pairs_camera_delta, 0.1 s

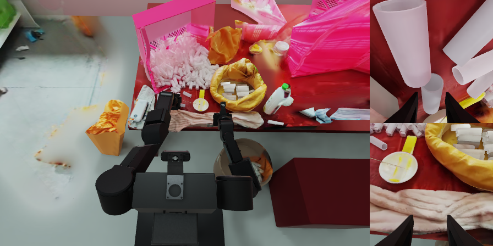R 201 -46 1249, -5 -35 94, 100 -5 3, 38. L -35 -121 1407, 37 13 92, 13 -99 8, 30. Camera 1198, 0 -48 -88

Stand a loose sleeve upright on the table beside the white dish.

R: position x=+0 y=+0 z=+0 grip=+1 | L: position x=-5 y=-1 z=+1 rotation rx=+0.0 ry=-0.5 rz=-0.1 grip=+1
